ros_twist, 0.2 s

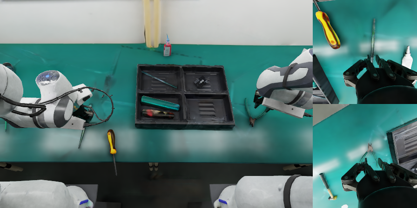R 387 -487 93, 0 0 -100, 41 91 0, 44. L 353 324 29, 0 -1 -100, 9 100 -1, 27. Camera 2 -6 847, 47 -1 -88, 0 -100 1

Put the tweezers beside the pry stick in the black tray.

right_twist: {linear: {x: 0.000, y: 0.000, z: 0.000}, angular: {x: 0.00, y: 0.00, z: 0.00}}
right_gripper: {position: 0.045}
left_twist: {linear: {x: 0.000, y: -0.001, z: -0.011}, angular: {x: 0.00, y: 0.00, z: 0.00}}
left_gripper: {position: 0.028}
